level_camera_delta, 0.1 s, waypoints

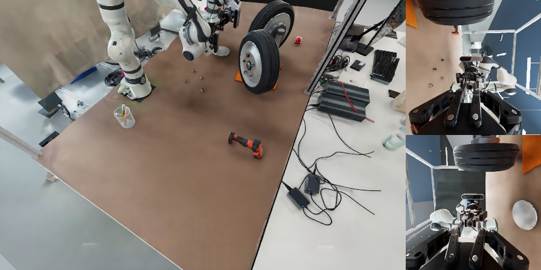R 70 603 1259, 48 0 88, 0 100 0, 42. L 83 601 1283, -47 -1 -88, 1 -100 1, 21. Camera 863, -2 83 56, 100 2 0

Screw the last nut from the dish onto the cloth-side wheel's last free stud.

R500499497500500500501 L500500500500500500479
